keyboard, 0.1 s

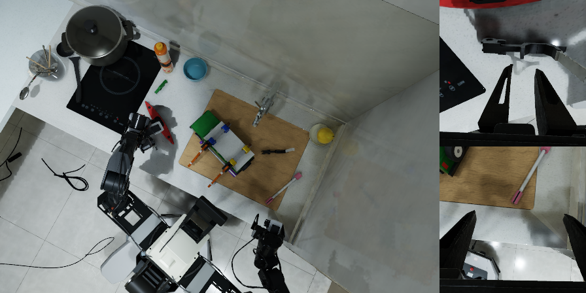R 198 1257 -91, 25 71 66, 93 2 -36, 92. L -315 1378 262, 5 97 22, 47 17 -87, 22. Camera 1458, 1 99 16, 100 -1 0

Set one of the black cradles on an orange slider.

L> d1 f6 w1
